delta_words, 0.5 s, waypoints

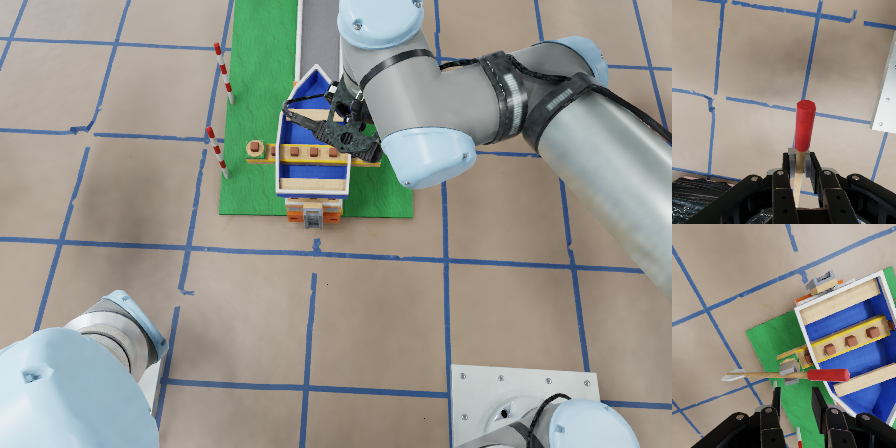R 62 640 423, 6 97 22, -90 -4 43, 33. L -520 629 358, -1 100 4, 12 4 -99, 23. Camera 900, 1 92 39, 100 -1 0

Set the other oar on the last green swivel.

R left 4 up 7 near 1 tipaway 6 ccw 35 tipright 4 open 1 L right 196 up 32 away 43 tipaway 4 cw 5 close 23
